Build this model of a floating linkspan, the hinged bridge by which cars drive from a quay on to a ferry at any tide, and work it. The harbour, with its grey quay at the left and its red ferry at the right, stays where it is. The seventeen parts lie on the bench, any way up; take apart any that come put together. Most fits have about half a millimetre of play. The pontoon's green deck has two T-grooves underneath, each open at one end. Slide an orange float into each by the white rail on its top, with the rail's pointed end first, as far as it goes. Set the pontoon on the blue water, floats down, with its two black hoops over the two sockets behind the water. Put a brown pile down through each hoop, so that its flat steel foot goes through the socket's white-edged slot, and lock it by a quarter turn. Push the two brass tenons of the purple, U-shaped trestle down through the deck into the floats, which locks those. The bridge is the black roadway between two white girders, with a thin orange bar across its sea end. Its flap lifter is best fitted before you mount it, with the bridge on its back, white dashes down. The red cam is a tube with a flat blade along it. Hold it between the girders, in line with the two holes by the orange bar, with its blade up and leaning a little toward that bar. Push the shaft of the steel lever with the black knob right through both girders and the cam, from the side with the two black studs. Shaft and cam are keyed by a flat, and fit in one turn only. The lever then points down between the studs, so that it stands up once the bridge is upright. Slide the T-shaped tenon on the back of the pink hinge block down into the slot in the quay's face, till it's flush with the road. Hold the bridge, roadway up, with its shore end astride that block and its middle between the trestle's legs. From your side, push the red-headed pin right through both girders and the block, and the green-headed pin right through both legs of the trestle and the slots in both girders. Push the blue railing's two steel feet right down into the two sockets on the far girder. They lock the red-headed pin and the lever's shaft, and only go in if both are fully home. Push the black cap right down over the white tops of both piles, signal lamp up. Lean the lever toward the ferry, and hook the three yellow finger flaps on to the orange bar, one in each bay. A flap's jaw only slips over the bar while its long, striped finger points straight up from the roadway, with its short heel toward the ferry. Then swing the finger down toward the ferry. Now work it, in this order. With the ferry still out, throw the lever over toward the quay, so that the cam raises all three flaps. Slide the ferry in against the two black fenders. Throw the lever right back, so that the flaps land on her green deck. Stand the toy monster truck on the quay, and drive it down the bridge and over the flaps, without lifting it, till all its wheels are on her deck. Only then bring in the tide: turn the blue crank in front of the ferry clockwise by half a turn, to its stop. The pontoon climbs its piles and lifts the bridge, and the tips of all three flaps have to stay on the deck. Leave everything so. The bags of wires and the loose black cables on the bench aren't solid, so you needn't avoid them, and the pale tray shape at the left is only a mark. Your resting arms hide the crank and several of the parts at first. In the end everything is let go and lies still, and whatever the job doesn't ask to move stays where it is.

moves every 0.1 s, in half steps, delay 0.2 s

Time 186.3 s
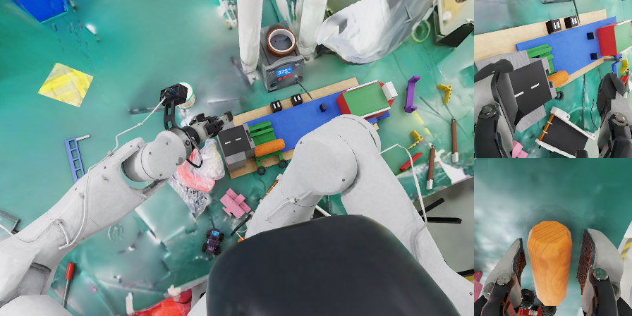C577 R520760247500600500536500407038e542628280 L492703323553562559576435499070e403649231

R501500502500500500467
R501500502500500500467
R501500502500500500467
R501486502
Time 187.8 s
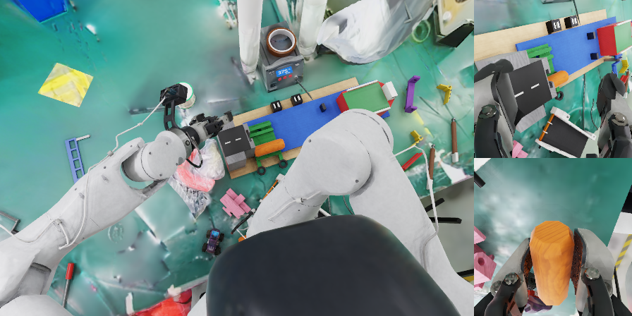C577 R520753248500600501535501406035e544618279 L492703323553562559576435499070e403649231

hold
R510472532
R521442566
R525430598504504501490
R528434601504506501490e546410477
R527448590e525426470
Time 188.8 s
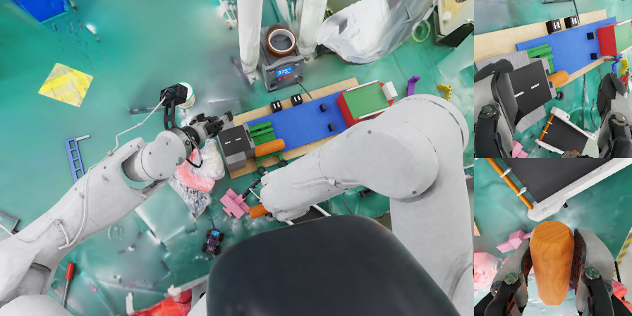C577 R528736272500600499535499406035e555598275 L492703323553562559576435499070e403649231

R517480561e488476476
R525476584504504499490
R516484554
R514490554e494494492
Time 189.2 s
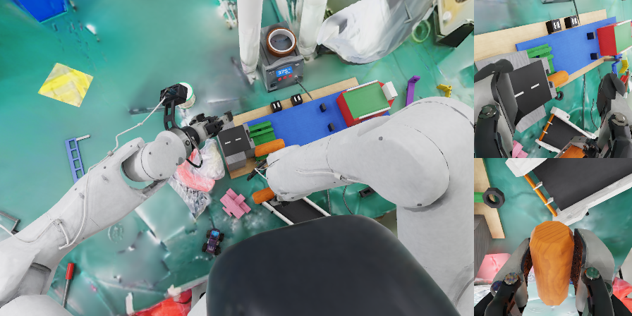C577 R531732282500600499534499406035e556594272 L492703323553562559576435499070e403649231

R519492561e489498493
R527490584
R516492554
R515498552
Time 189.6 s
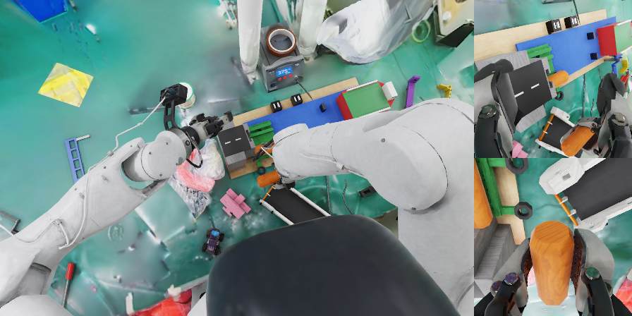C577 R535730293499600499534500406035e556594272 L492703323553562559576435499070e403649231

R519504559500502500490e488516507
R526506580e483520510
R519504551
R518508548
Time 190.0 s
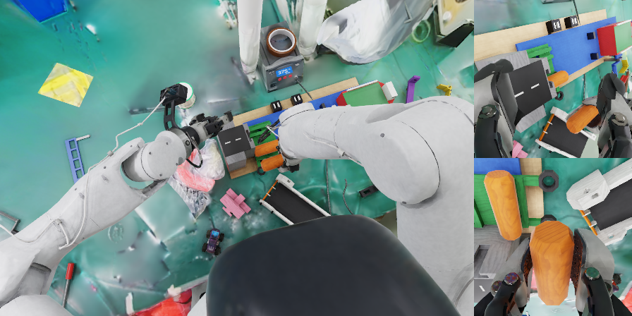C577 R538731304499600499532500405035e556596274 L492703323553562559576435499070e403649231

R520514557
R526518578502504501490e470540512
R520512549
R520516547
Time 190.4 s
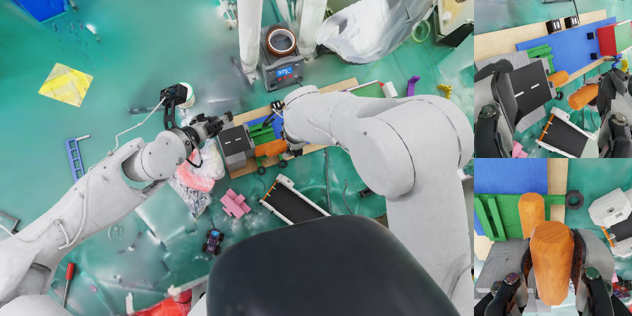C577 R541733314498600499532500405035e553601276 L492703323553562559576435499070e403649231

R520524555
R528530572
R519520545
R518524542
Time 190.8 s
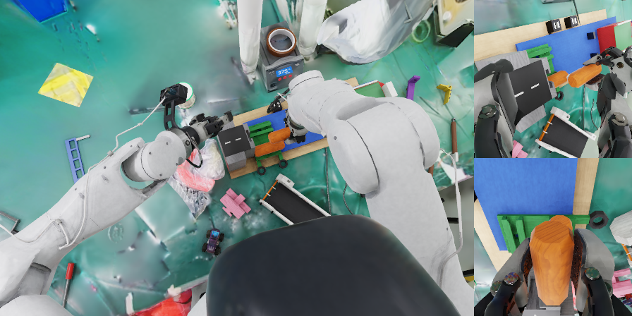C577 R544736323498600500531500405035e549608278 L492703323553562559576435499070e403649231

R517530550501502498490
R523534558
R518526542
R513526528
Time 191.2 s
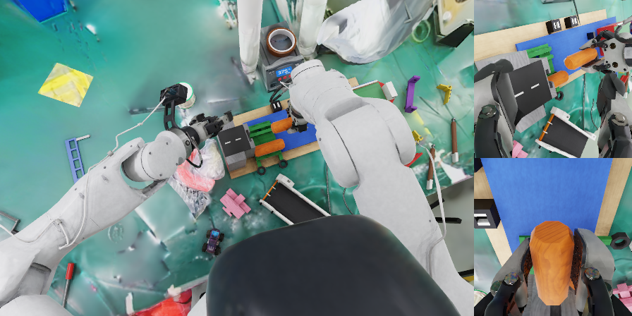C577 R547743333499600500530500405035e548618281 L492703323553562559576435499070e403649231

R509528521e493542504
R508528517e487542503
R508524515
R506512510
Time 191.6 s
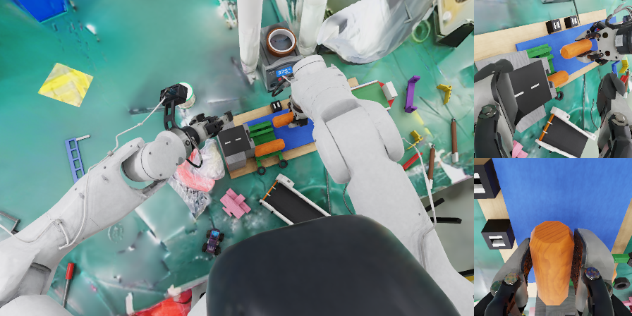C577 R548748338499600500530500405035e548626283 L492703323553562559576435499070e403649231

R502510507
R505510505e486520496
R505514504e485522494
R505514504
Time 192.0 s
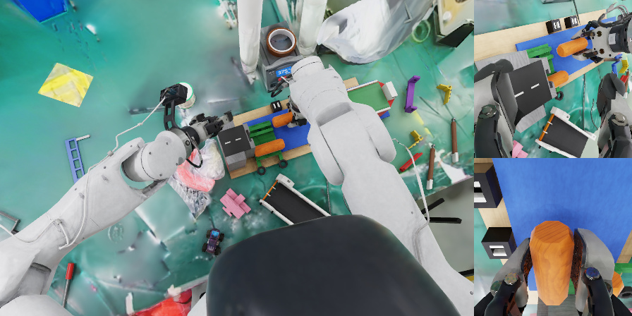C577 R548751338498600500530500404035e547630284 L492703323553562559576435499070e403649231

R501514502
R501510502
R503504505
R502500507e495508496
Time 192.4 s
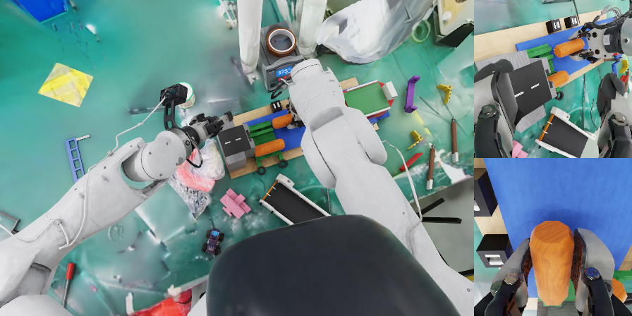C577 R548754338499600500530500405035e546633283 L492703323553562559576435499070e403649231

R503498505e495506496
R503500503
R503498503
R503498503
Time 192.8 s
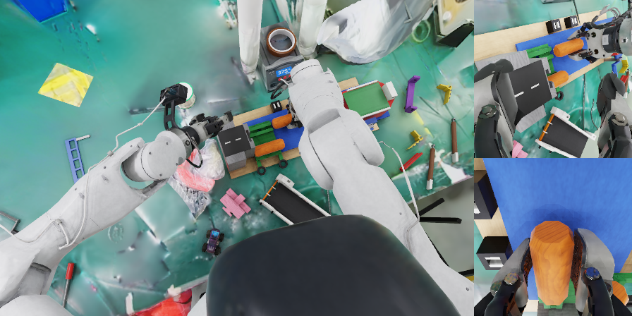C577 R548754338499600500530500405035e545634283 L492703323553562559576435499070e403649231

hold
hold
R496498501502502501490
R488498497503502503490
R487498494
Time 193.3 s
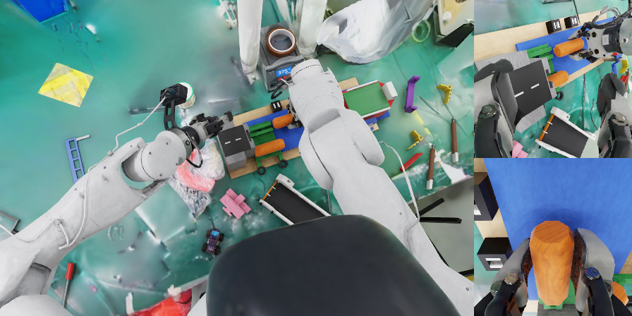C577 R548754339499600501529501404035e545634283 L492703323553562559576435499070e403649231

R487500494
R492500498
R496500499
hold
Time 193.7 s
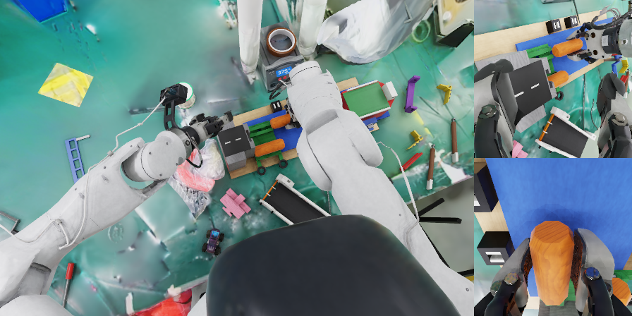C577 R547753338498600502529502404035e544633282 L492703323553562559576435499070e403649231

hold
R499498498
hold
R497500497
R495502496
R497500497
hold
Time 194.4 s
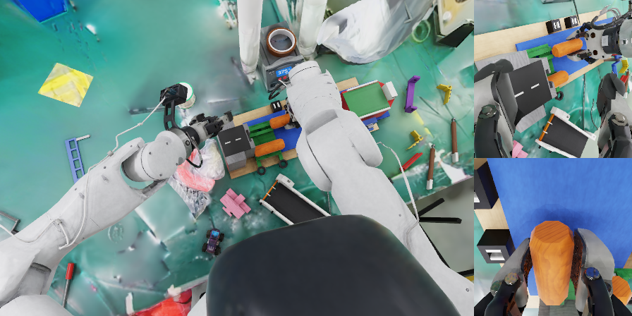C577 R546753338498600502529502404035e544633282 L492703323553562559576435499070e403649231

hold
hold
hold
R500502500500500500507
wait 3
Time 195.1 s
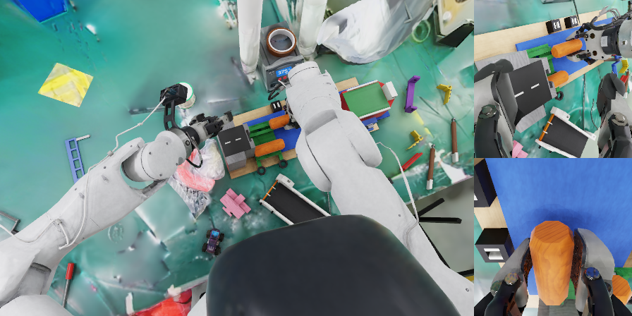C577 R546753338498600502529502404035e544633282 L492703323553562559576435499070e403649231

R499502498
R497500497
R494500498
R494500498
R494500500
R494500500
